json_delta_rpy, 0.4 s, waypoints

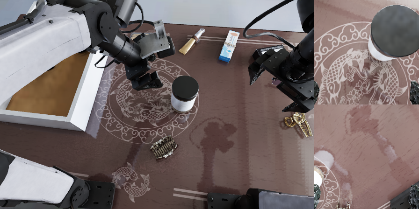R 264 -248 189, -3 0 -100, -74 -67 2, 93. L 333 36 160, 14 -53 -84, -96 -29 2, 94. Camera 48 -11 571, 40 7 -91, 9 -100 -4

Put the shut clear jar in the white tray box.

{"right": {"position": {"x": -12.1, "y": -14.5, "z": 11.8}, "rotation": {"roll": 0.2, "pitch": -1.0, "yaw": 5.4}, "grip": 1.00}, "left": {"position": {"x": -23.6, "y": -46.0, "z": 3.2}, "rotation": {"roll": 14.9, "pitch": 11.3, "yaw": 4.2}}}
